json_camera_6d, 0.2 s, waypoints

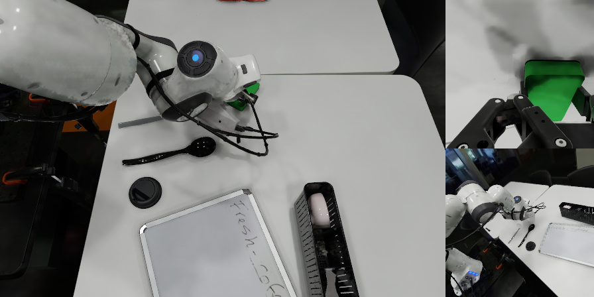R 51 -151 827, 29 2 96, -84 -47 26, 52. Camera 682, -1 -46 -89
{"arm": {"position": [0.051, -0.151, 0.827], "rotation": [-0.460, 0.880, 0.120, -0.841, -0.475, 0.261], "gripper": 0.052}}

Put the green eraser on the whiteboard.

{"arm": {"position": [0.051, -0.151, 0.827], "rotation": [-0.460, 0.880, 0.120, -0.841, -0.475, 0.261], "gripper": 0.012}}
